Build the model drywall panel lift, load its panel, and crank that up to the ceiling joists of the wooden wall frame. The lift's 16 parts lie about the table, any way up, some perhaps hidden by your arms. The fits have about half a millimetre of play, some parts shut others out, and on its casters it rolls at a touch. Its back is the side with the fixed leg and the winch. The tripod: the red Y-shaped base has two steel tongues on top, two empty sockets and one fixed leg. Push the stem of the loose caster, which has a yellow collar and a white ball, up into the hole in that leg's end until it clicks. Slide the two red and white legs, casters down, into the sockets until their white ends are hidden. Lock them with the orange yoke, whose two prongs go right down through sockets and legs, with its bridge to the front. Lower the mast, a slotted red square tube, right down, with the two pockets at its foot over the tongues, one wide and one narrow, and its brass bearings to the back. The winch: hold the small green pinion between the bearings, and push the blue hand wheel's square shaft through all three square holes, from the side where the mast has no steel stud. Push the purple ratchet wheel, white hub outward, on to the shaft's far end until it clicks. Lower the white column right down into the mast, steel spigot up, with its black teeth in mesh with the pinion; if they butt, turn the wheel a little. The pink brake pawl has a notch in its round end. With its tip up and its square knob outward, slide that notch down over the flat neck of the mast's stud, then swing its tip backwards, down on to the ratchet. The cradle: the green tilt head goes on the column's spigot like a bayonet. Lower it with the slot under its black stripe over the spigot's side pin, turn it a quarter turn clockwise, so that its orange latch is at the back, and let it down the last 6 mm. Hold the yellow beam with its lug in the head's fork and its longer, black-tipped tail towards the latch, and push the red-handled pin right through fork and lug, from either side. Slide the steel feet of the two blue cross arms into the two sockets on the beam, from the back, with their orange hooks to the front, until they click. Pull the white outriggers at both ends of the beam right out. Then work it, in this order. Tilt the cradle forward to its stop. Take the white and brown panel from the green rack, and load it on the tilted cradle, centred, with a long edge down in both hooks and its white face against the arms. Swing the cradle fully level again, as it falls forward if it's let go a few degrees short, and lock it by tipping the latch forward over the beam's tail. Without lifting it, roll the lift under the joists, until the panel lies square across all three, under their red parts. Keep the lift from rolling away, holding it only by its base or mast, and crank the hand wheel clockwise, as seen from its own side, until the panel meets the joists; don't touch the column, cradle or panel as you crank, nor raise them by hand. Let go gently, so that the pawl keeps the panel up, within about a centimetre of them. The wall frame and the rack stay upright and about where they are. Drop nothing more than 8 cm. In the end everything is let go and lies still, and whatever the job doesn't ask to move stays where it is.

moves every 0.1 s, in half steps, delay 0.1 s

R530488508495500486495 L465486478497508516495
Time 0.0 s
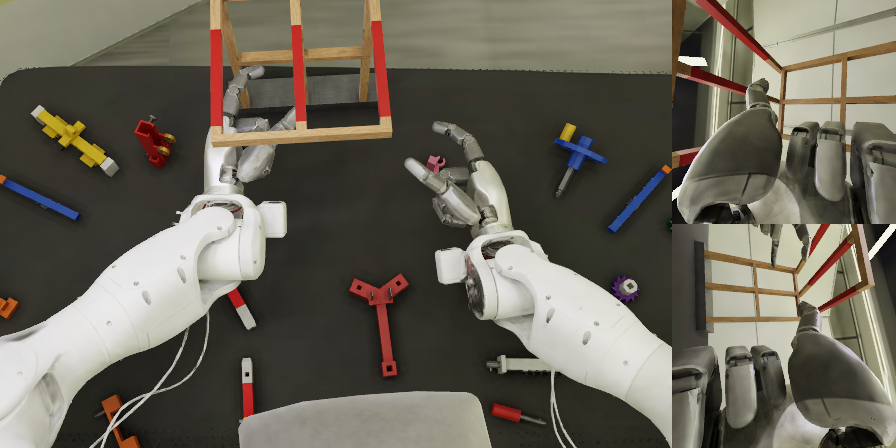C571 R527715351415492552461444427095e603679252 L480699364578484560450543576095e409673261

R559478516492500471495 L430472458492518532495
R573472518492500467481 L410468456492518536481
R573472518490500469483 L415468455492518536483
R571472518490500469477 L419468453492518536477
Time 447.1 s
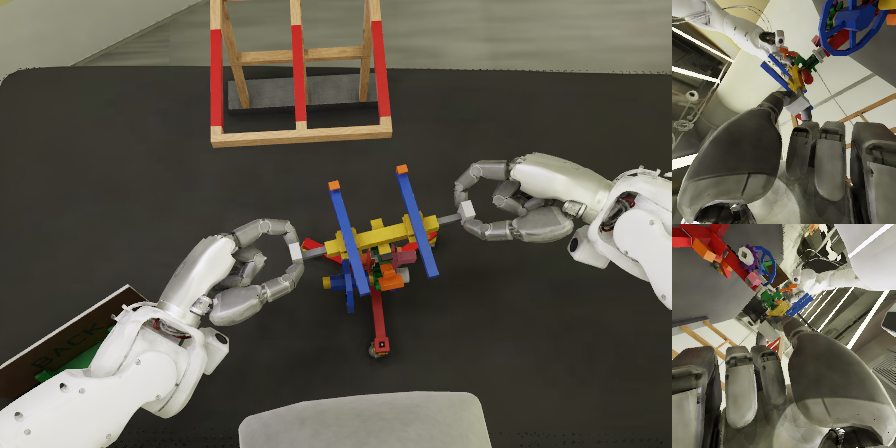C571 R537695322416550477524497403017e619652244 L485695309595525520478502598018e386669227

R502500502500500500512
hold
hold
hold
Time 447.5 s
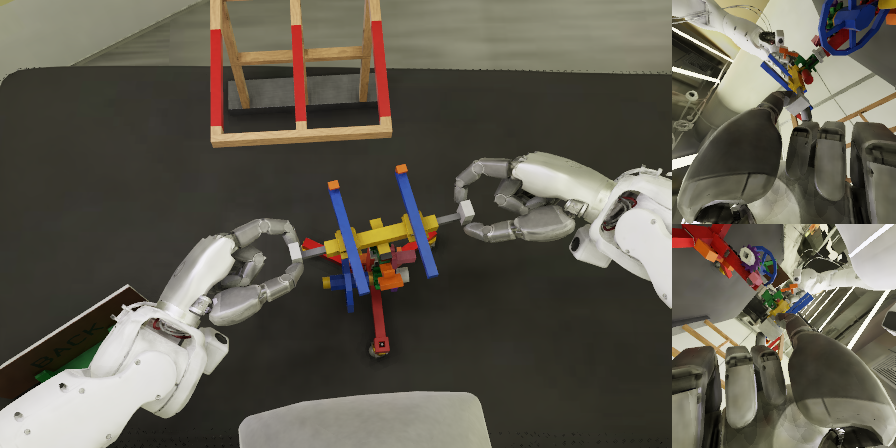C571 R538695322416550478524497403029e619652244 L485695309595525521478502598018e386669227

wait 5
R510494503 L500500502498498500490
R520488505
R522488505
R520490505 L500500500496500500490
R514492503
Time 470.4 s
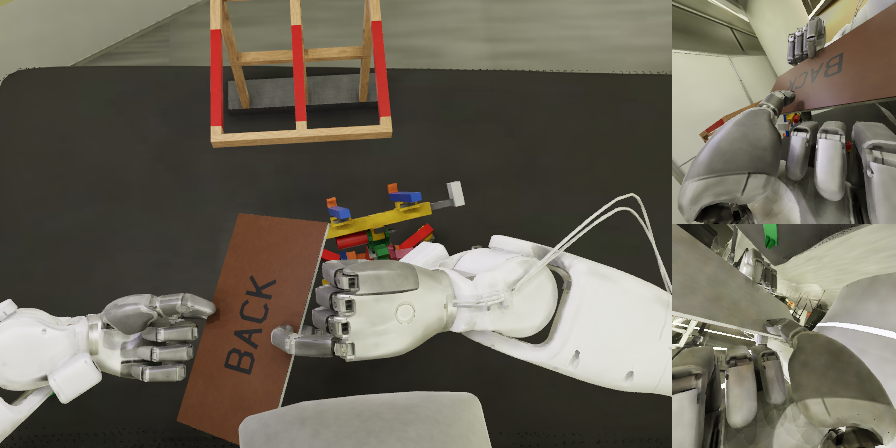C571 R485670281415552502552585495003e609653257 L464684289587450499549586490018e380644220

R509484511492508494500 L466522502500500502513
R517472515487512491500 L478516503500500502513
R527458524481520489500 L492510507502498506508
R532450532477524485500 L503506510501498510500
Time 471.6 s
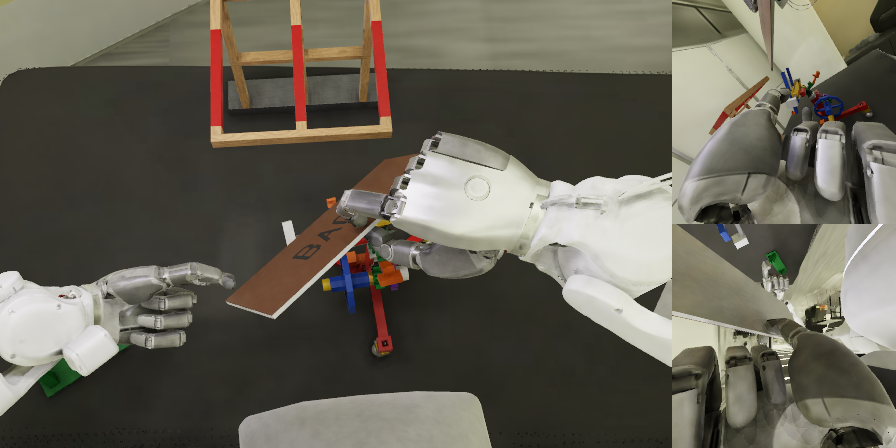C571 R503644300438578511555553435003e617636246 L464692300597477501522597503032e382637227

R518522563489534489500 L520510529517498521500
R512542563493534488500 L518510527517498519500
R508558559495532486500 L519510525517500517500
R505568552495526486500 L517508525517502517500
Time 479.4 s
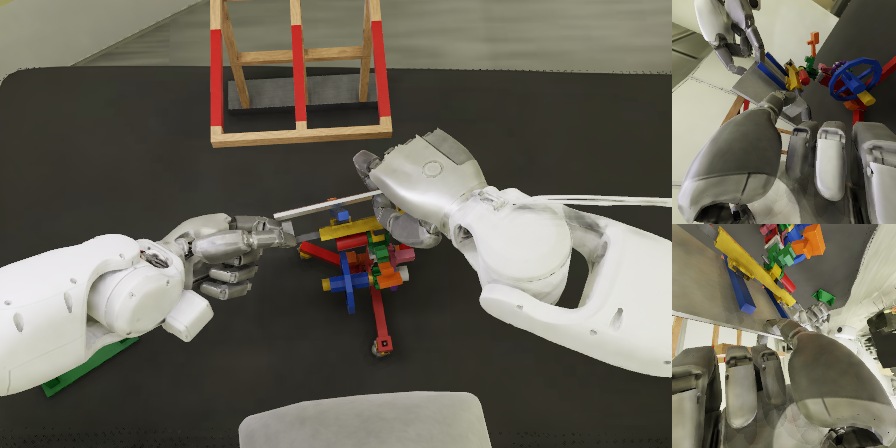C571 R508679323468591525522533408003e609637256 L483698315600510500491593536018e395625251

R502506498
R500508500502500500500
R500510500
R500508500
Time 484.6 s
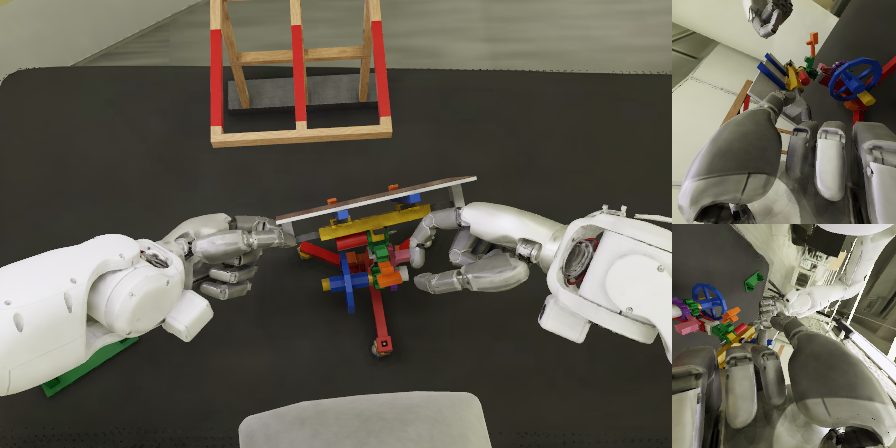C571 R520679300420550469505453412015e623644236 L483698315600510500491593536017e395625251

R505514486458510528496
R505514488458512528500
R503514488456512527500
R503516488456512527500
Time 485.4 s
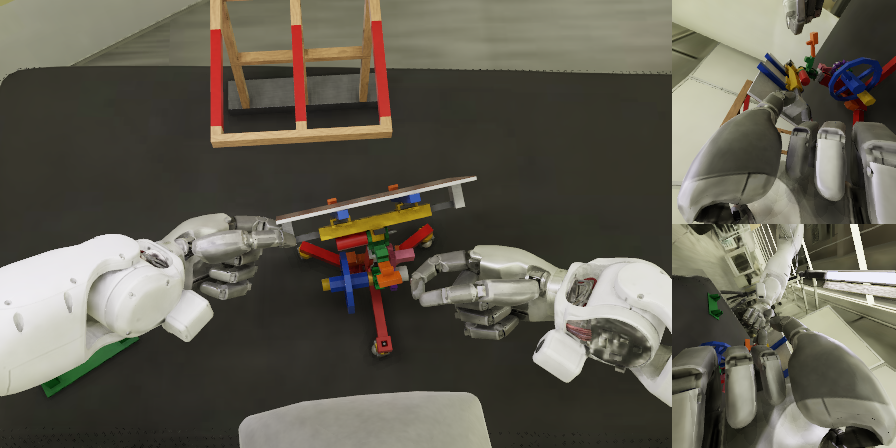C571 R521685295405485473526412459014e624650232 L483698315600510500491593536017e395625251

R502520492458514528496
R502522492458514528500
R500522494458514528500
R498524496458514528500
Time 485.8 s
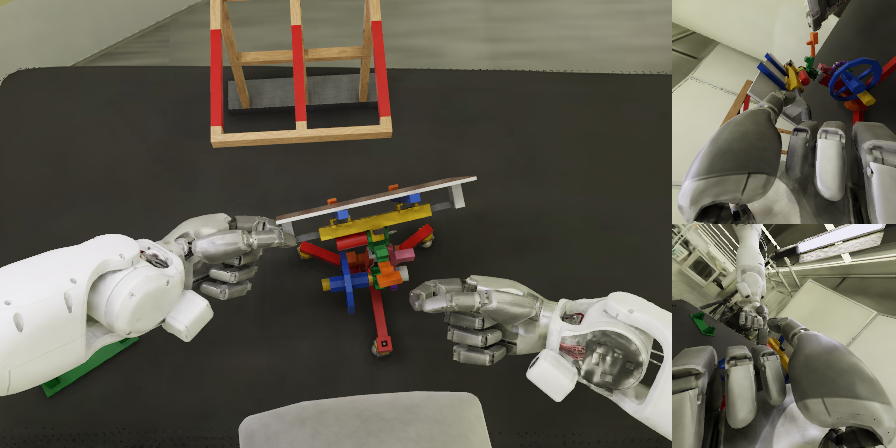C571 R522690293409458493542411485008e624654232 L483698315600510500491593536017e395625251

R496526500458514530500
R494526502458514530500
R492528502458512530500
R490528503460514530500
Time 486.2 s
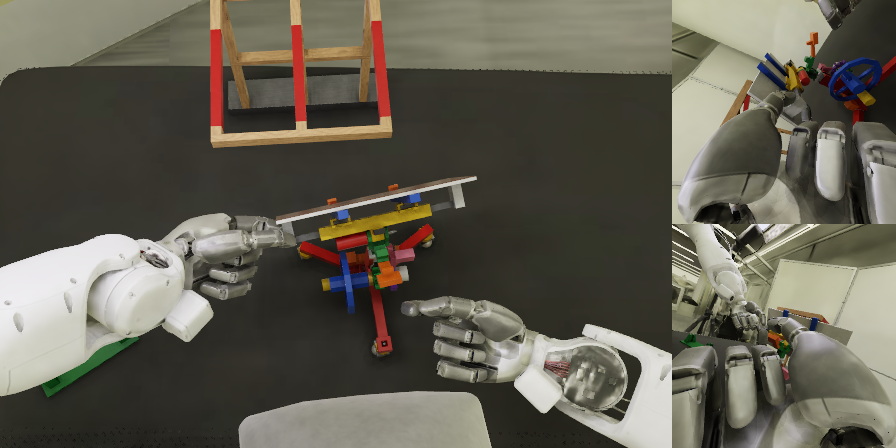C571 R521695294422441519561421507008e623658234 L483698315600510500491593536017e395625251

R488530503460514528500
R486530505458514530500
R484530505458516530500
R484532505458516528500
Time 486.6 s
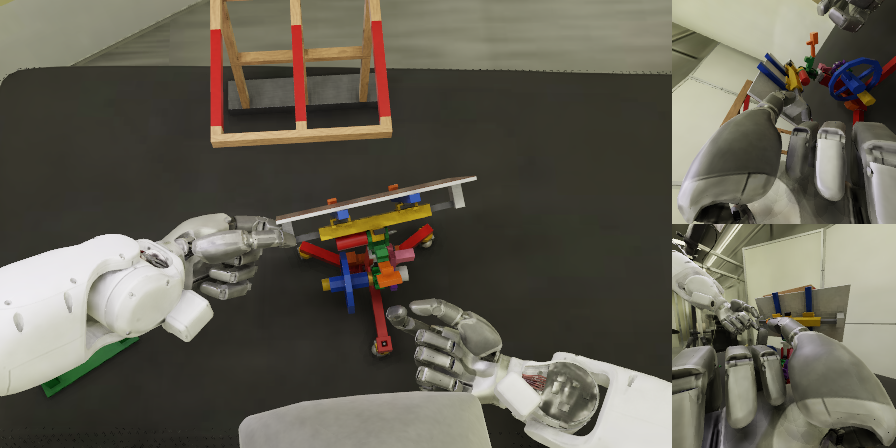C571 R519702295440436547578442521008e619665237 L483698315600510500491593536017e395625251

R484534503458516528500
R484536503460516530500
R490520501479508517500
R496504498
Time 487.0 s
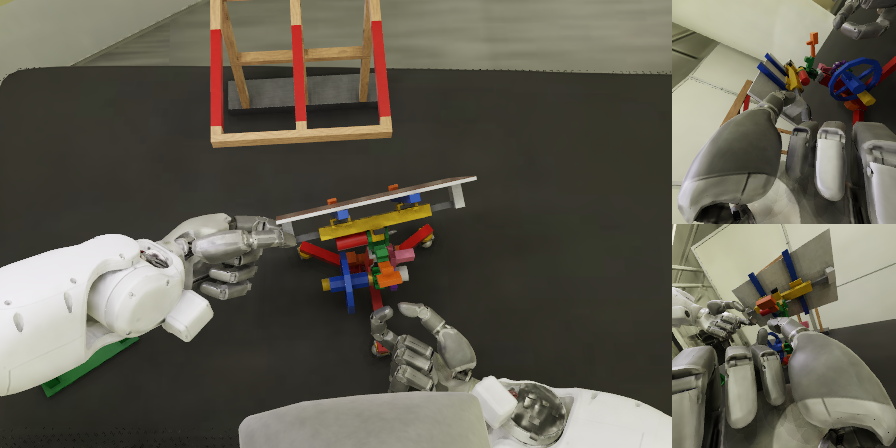C571 R515709296459443571591466525008e616672240 L483698315600510500491593536017e395625251

hold
hold
L500498498516500503490
L500498496532500504490
L500498496534500504490
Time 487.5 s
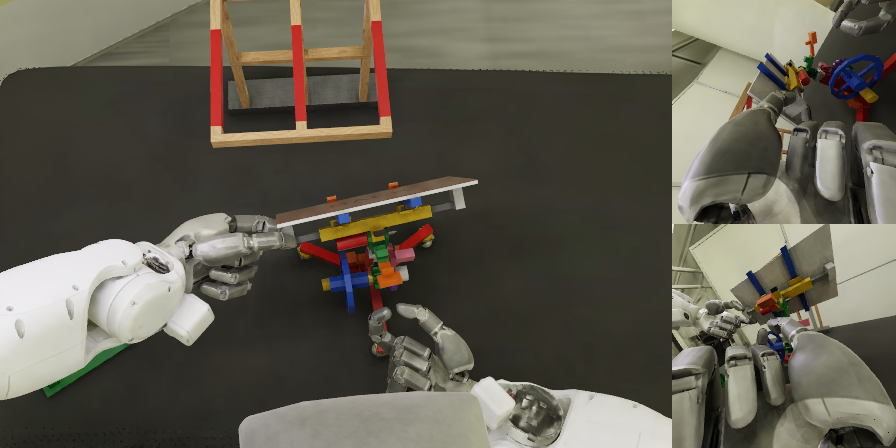C571 R515709296459443571591466525008e615672240 L483698315599511501490589545017e395626251

L500498496534500504490
L500498496536500504490
L500498496536500506490
L502498496536500506490
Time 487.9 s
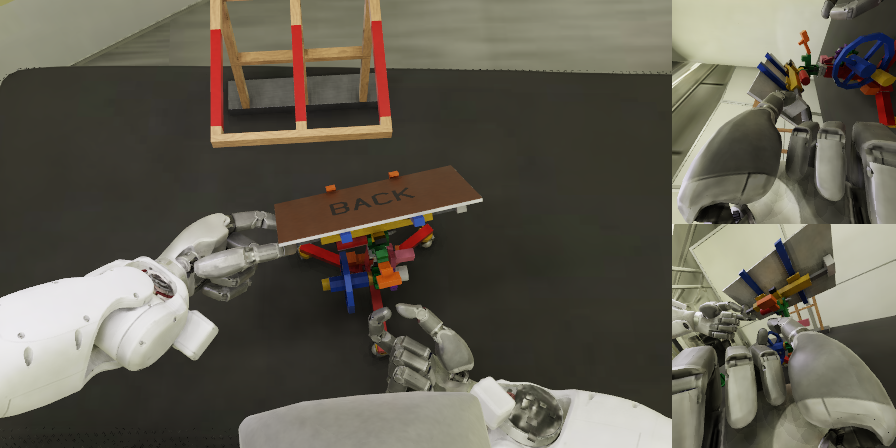C571 R515709296459443571591466525008e615672240 L483697314599514504486573567017e394627250

L502500494536500504490
L500500494534500504490
L500500494534500504490e486534493
L500500494536500504490e485542491
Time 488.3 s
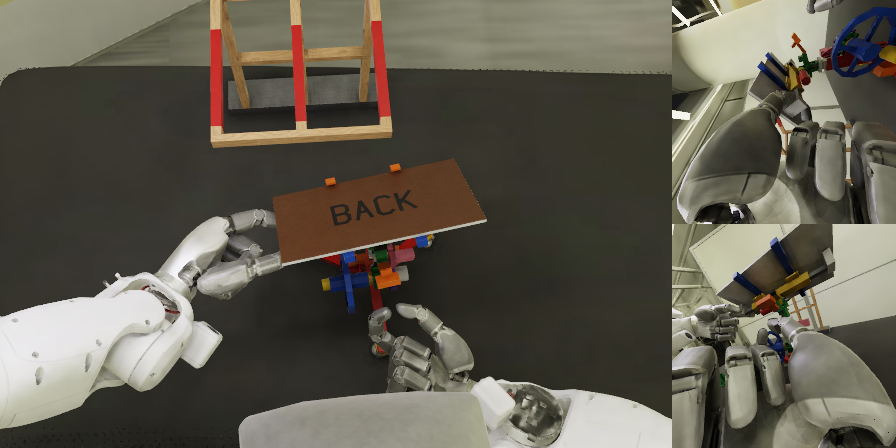C571 R515709296459443571591466525008e615672240 L483697313598516508484552584017e394630251

L498502496536500504490
L500502496532500504490
L502502496528500504490e492532496
L500502498524500503490e489536489
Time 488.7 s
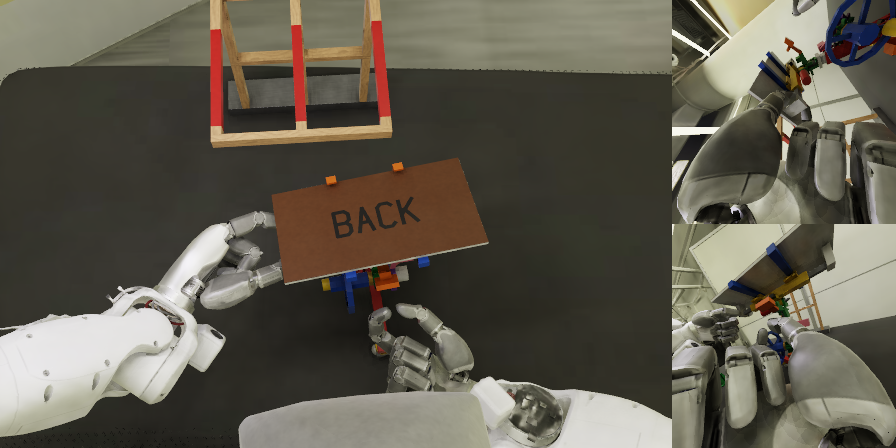C571 R515709296459443571591466525008e615672240 L484697312598517512483528594017e393637251

L496502500520498503490
L500500498516500503490
L502502498514500503490
L500502498514500503490e491528487
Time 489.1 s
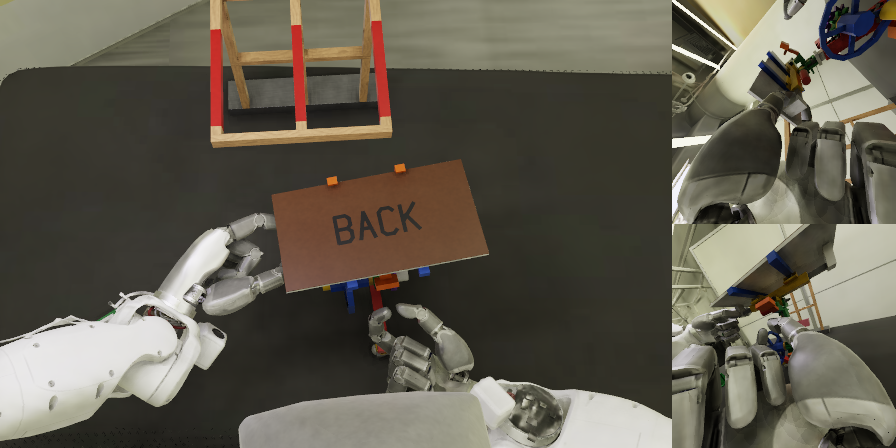C571 R515709296459443571591466525008e615672240 L483698312597517515482514597017e392642250

L500500498512500501490e487532481
hold
hold
hold
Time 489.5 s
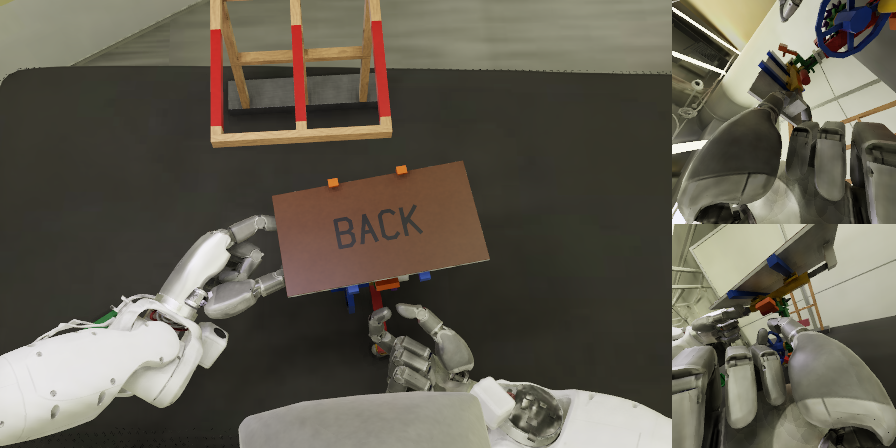C571 R515709296459443571591466525008e615672240 L484698311597517516482507598017e390646249

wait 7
R500498502
R498498504
R496496506
R496496506500502500500
R496496506
R496496506
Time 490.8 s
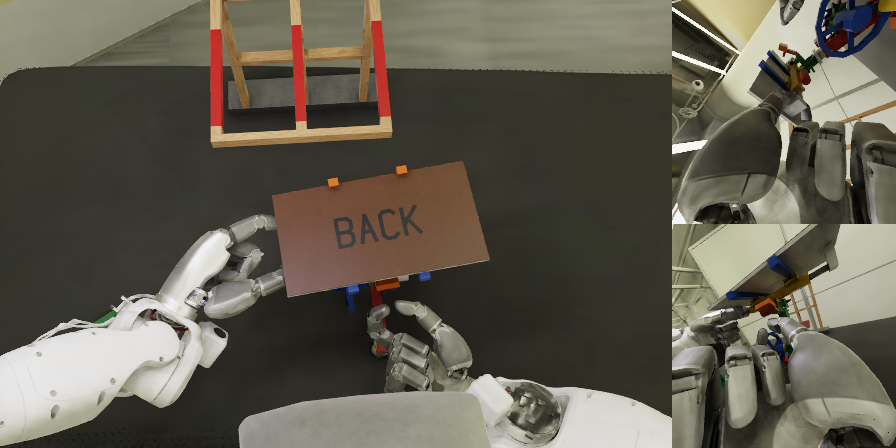C571 R515708297460443571591466524007e615672240 L484698311597517516482507598017e390646249

R496496506
R496496506500502498500
R498496508
R496496506
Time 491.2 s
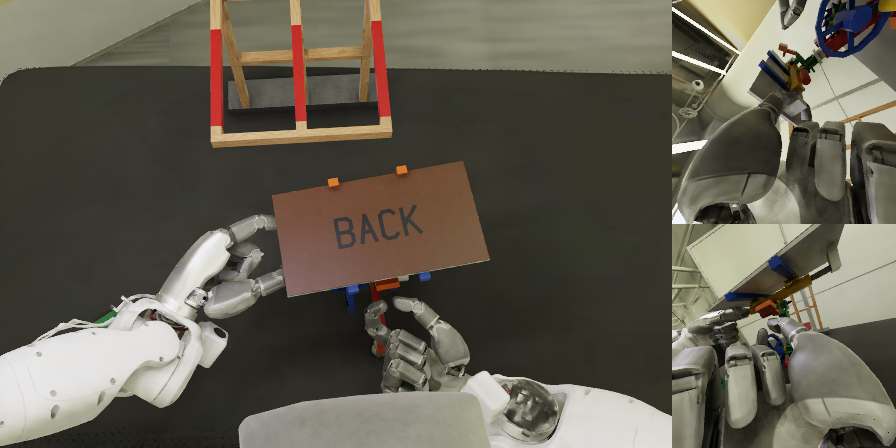C571 R514707298460443572591466524007e615672241 L484698311597517516482507598017e390646249

R496496506
R496496506
R498498506
R498496506500502498500
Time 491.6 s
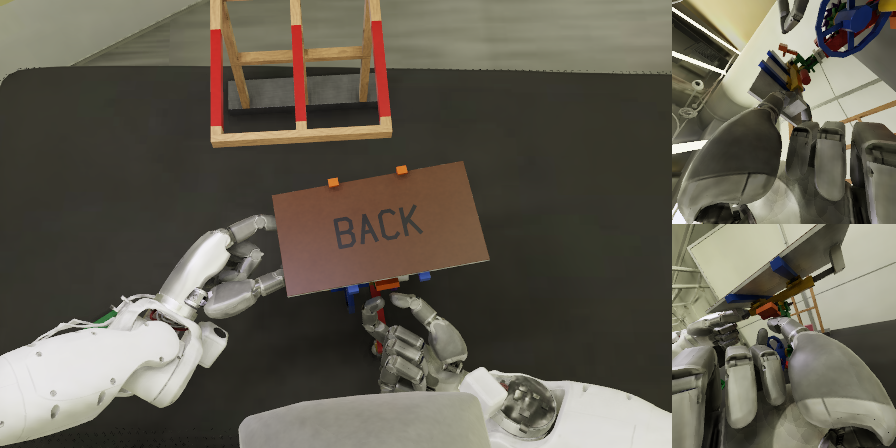C571 R513707299460443572591466524007e614672242 L484698311597517516482507598017e390646249

R496494504
R496494504
R498494506
R498494506
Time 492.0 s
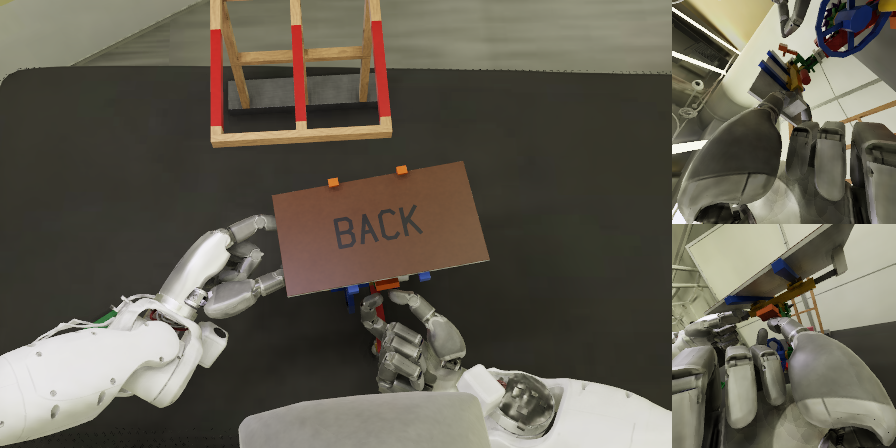C571 R512706300460443572591465523007e614672242 L484698311597517516482507598017e390646249

R496494504502502500500
R496494504
R498494504
R498498504
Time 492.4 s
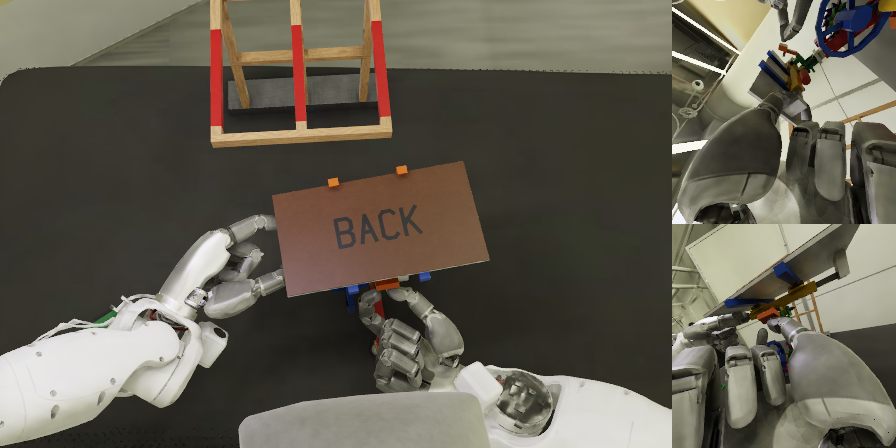C571 R512704301460442572591465522007e614672243 L484698311597517516482507598017e390646249

R498496504
R498494504
R500492502
R500492502
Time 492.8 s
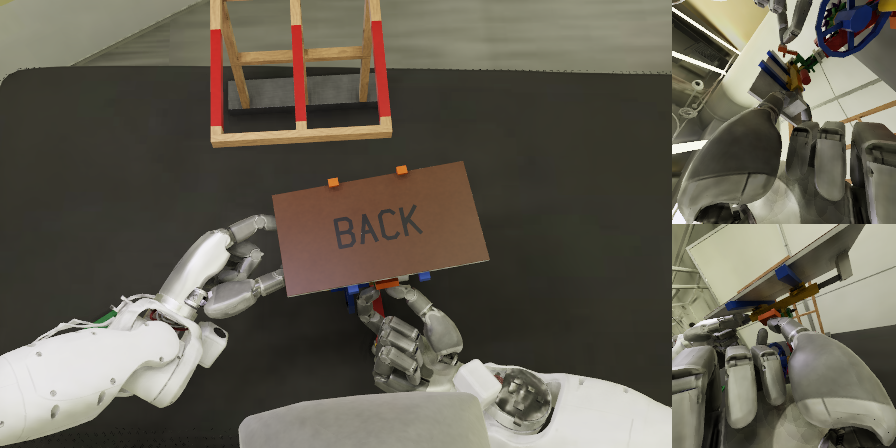C571 R511703301460442571591465522007e614672243 L484698311597517516482507598017e390646249

R500494504
R500494504
R500494504
R500494504
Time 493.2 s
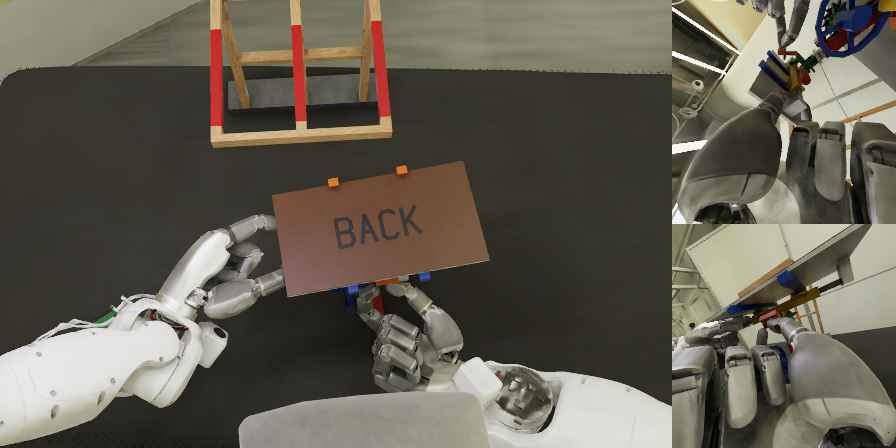C571 R511702301460442571591465522007e614671243 L484698311597517516482507598017e390646249

R500492504
R500492504
R500494504
R500496504
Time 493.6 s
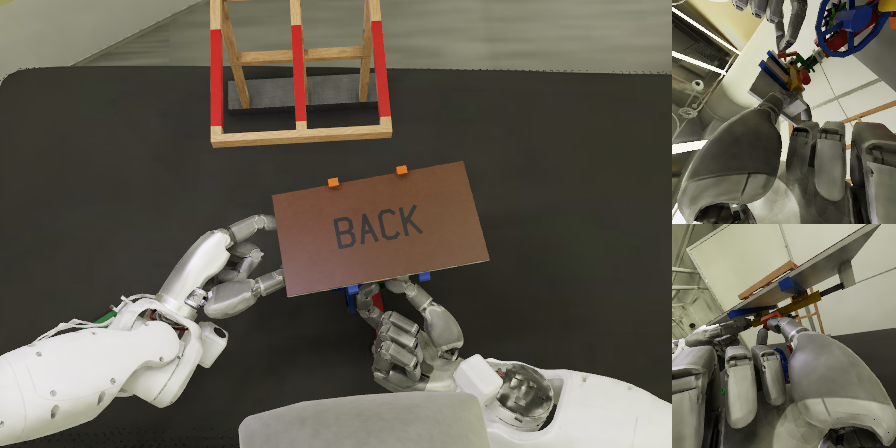C571 R511701302460442571591465522007e614671243 L484698311597517516482507598017e390646249

R500494504
R500494504
R500494506
R500494506
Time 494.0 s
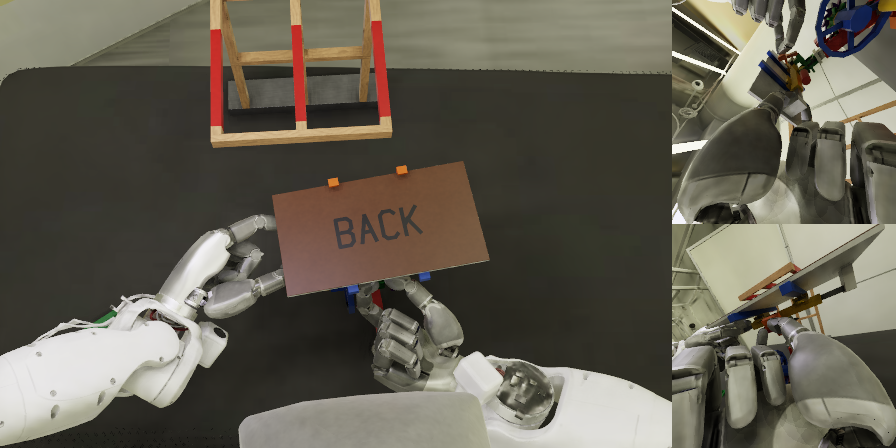C571 R511699303460442571591465522007e614670243 L484698311597517516482507598017e390646249

R500494506
R500496504
R500496504
R498496506
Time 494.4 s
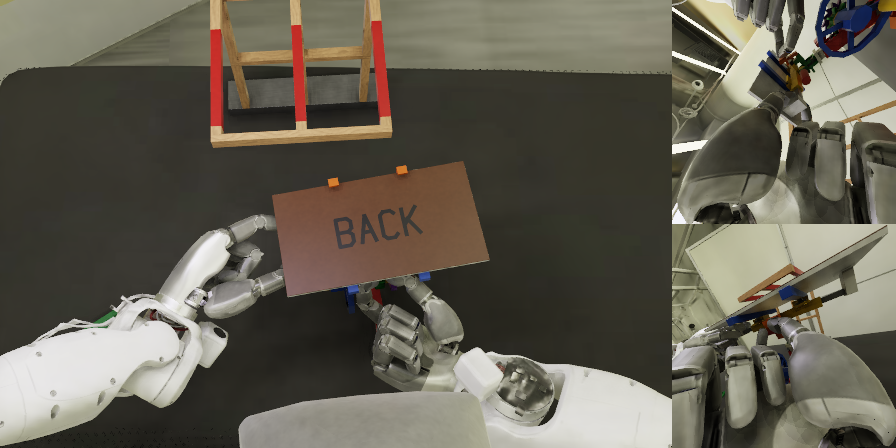C571 R511699304460442572591464522007e614670243 L484698311597517516482507598017e390646249

R498494506
R498494506
R500496506
R500496506
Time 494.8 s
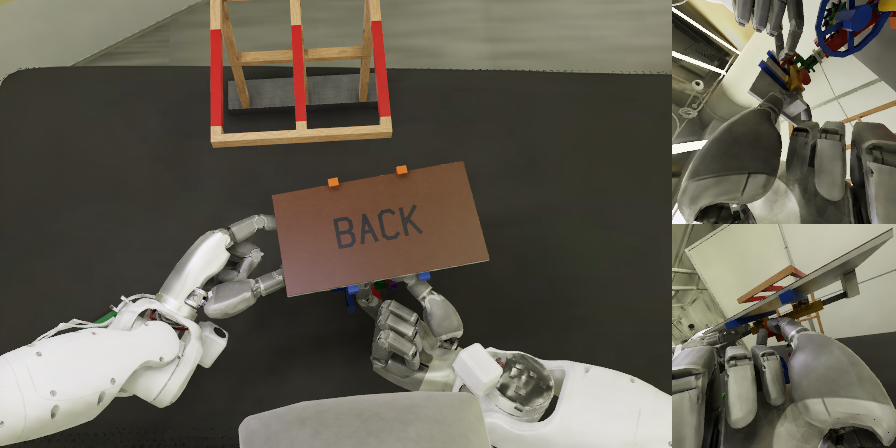C571 R511697305460442572591464522007e614669244 L484698311597517516482507598017e390646249

R500498504
hold
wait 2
R507510486
R512524471
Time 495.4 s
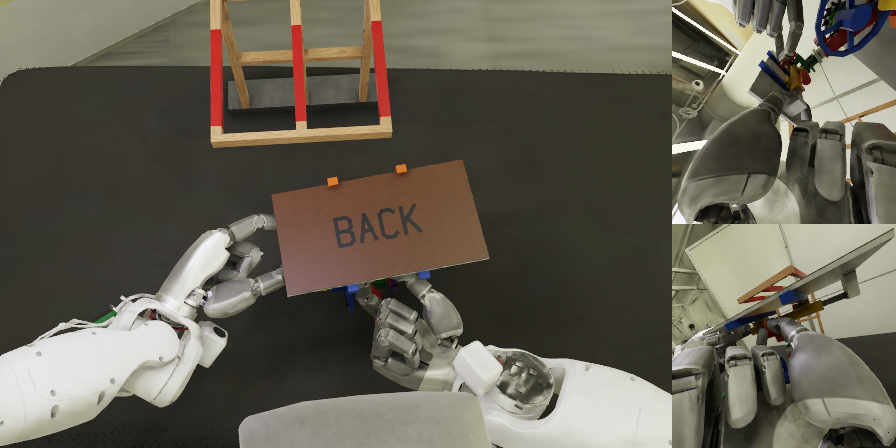C571 R511698305460442571591465522007e615669243 L483698311597517517482507598017e390646249

R524540465490500499500
R532548468480498501500
R540556476470500500500
R543564483462502500500
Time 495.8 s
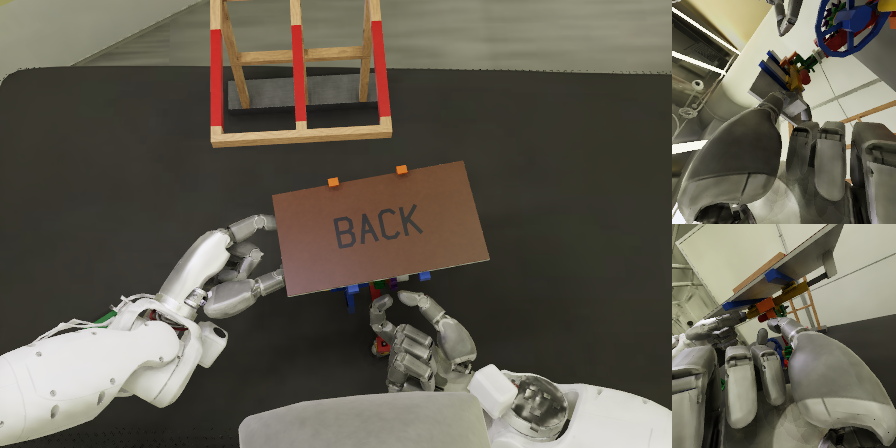C571 R517706298460450577591467526007e617669239 L484698311597517516482507598017e390646249

R533562484456508501508
R523556485452514503508
R501552480452514503511
R483548475452514503509
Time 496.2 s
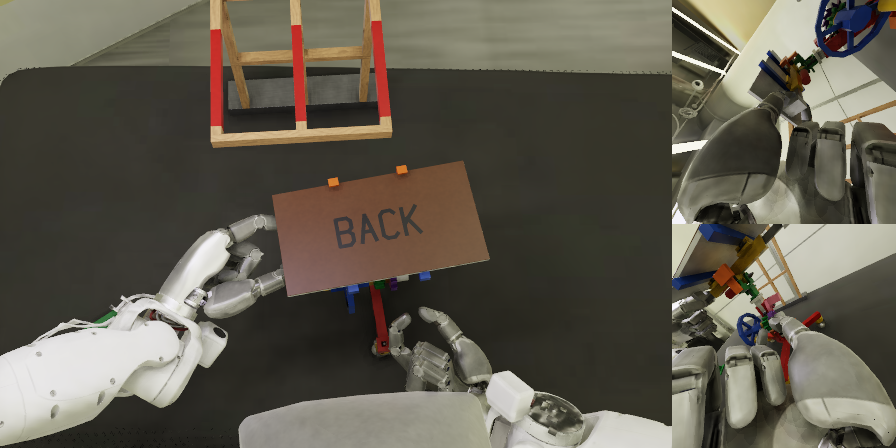C571 R523718295466475591593477529012e620668234 L484698311597517516482507598017e390646249

R469550476452512505511
R461554478452512505508
R467562484453512507500
R475570490453514511500
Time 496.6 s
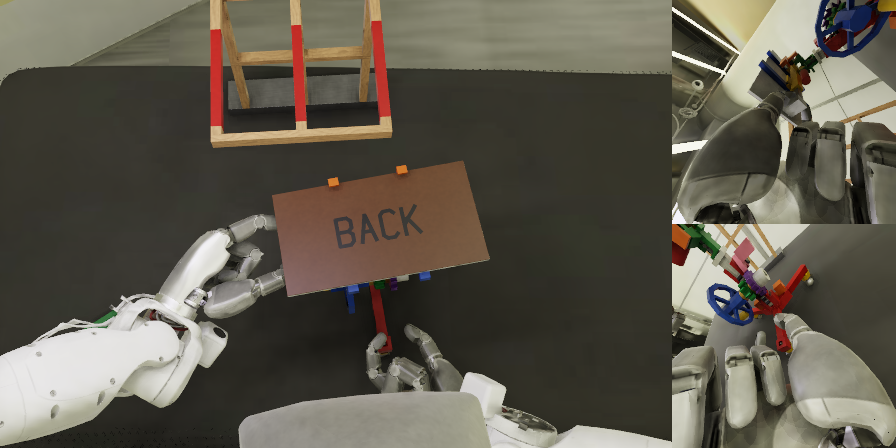C571 R517731290478514596597492524026e617672237 L484698311597517516482507598017e390646249

R486538495476508507500
R494506498
hold
hold
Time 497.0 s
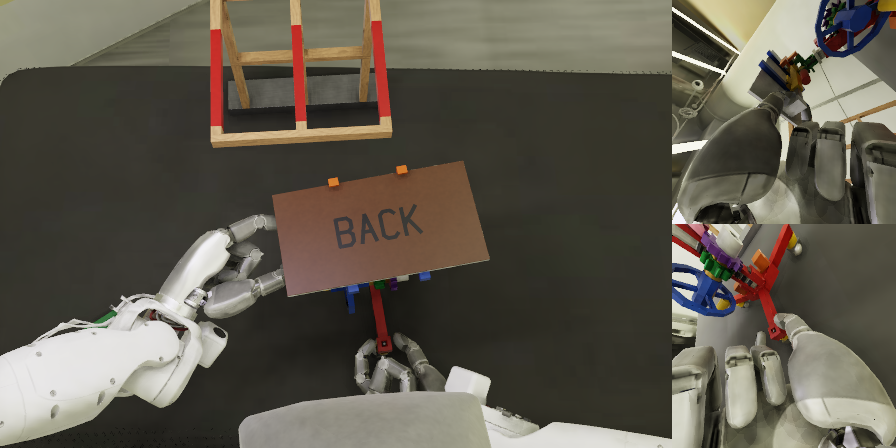C571 R514738290482528594598499519026e614675239 L484698311597517516482507598017e390646249

R504476500517488489500
R508450502533476478500
R510444505538472476500
R508446502538472476500
R508452500538472476500
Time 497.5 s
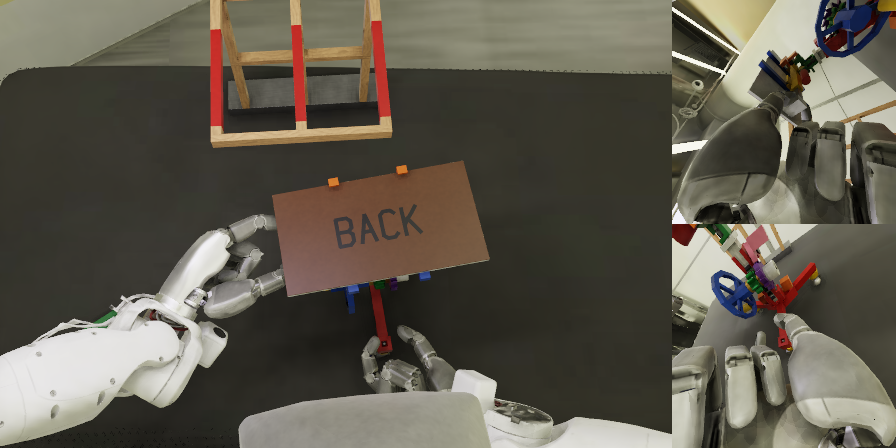C571 R515729290469512595593482532026e617671238 L484698311597517516482507598017e390646249

R508454496536472476500
R508458494536470476500
R506464494536470476500
R506470494534470476500
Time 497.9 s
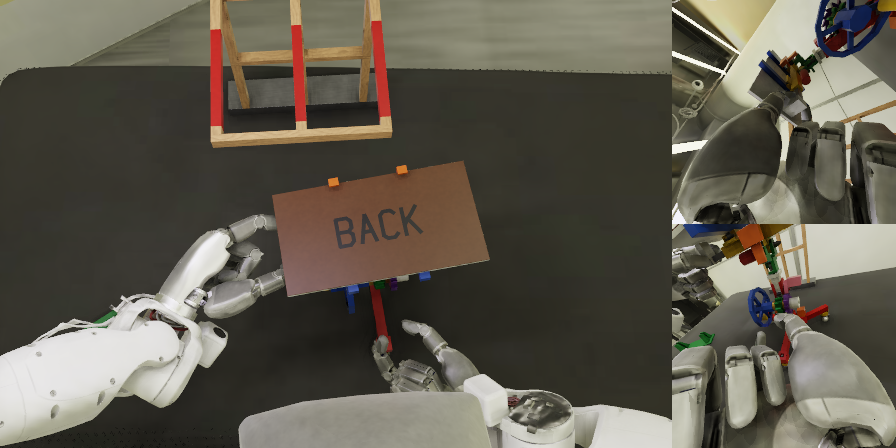C571 R517718289446491584576452543026e621662235 L484698311597517516482507598017e390646249

R506472494534468476500
R506478494534468476500
R506482494534468476500
R506488494534468476500
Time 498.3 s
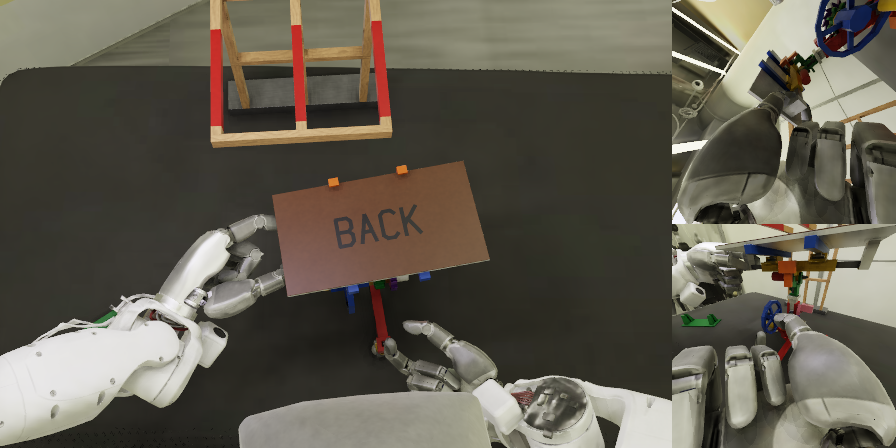C571 R518713288428484567557431544026e624657232 L484698311597517516482507598017e390646249

R508492496534470476500
R508496498535470478500
R510500499535468478500
R510502501534468476500
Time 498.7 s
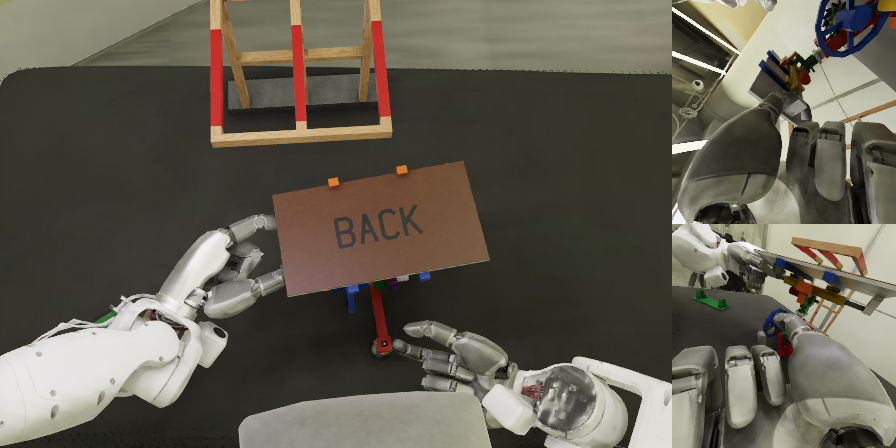C571 R519711287411484543533412534026e625654230 L484698311597517516482507598017e390646249

R512504503534468476500
R514508505535468478500
R514512505535470478500
R516514505535470478500
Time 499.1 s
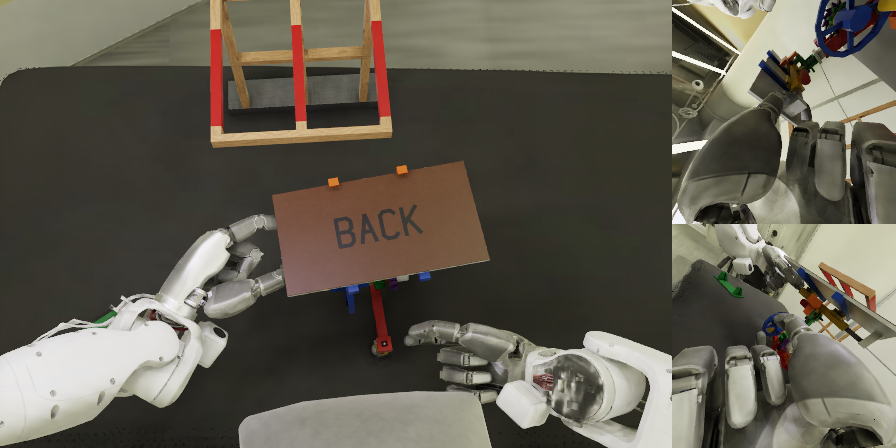C571 R522713288401494513507401510026e625651231 L484698311597517516482507598017e390646249

R520514507537470478500
R521516509537470478500
R521516509537470478500
R525516512537472478500
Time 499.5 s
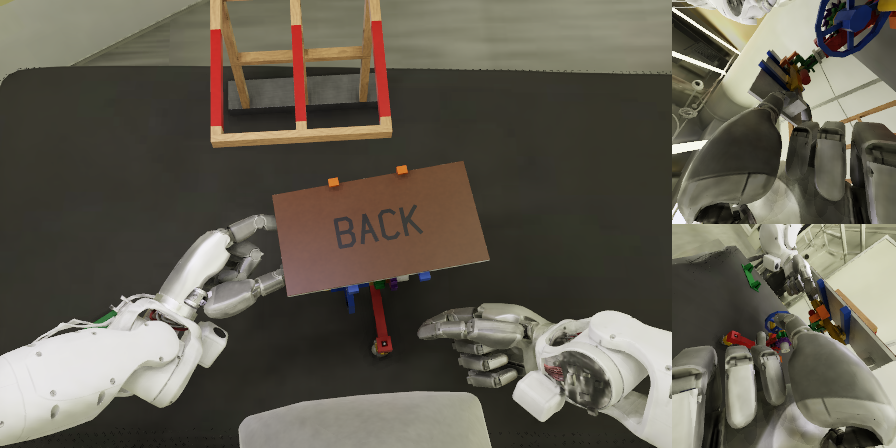C571 R527716289401511490491402481026e624650233 L484698311597517516482507598017e390646249

R527516512537472478500
R529514514539472480500
R531512516539474480500
R533508516539476478500
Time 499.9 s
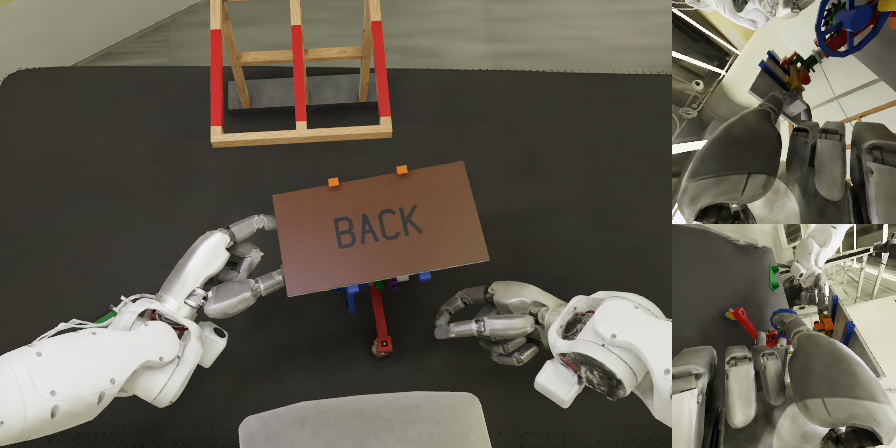C571 R532719292407530477484413454026e624649233 L484698311597517516482507598017e390646249

R535506516541474478500
R535502516541474480500
R535498518541476480500
R535494520541478478500
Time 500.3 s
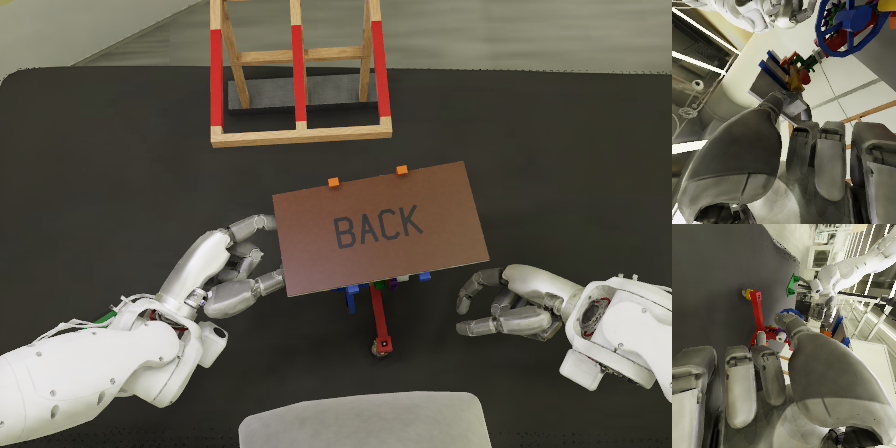C571 R539720295419552472483435426026e625647231 L484698311597517516482507598017e390646249

R533490522541478478500
R531484524541478480500
R529480524541478480500
R526476526543478479500
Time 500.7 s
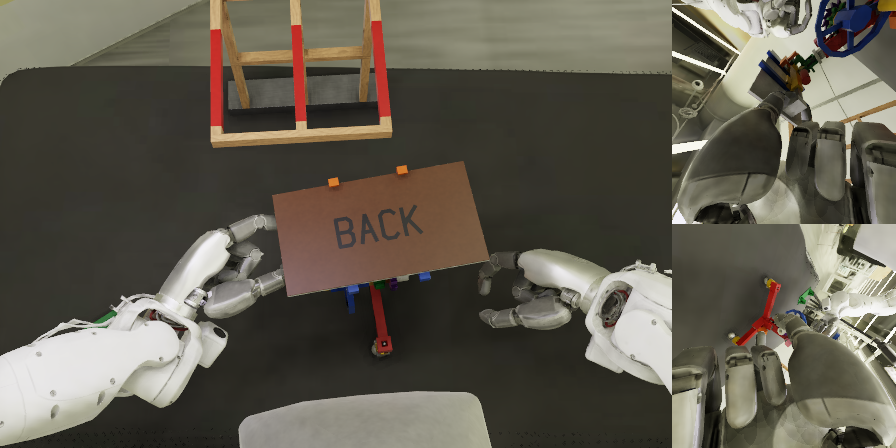C571 R547718300436574481491468406026e626646227 L484698311597517516482507598017e390646249

R522472527543478479500
R518468527541478478500
R516466527541478478500
R512462529543478479500
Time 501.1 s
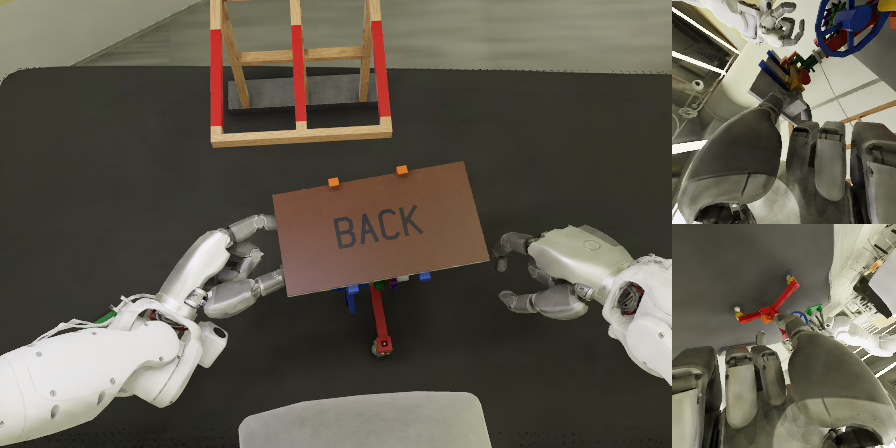C571 R552712306452588498506501400026e627645224 L484698311597517516482507598017e390646249

R510460529543478479500
R506460528541478478500
R504458530541478478500
R500456530542478476500
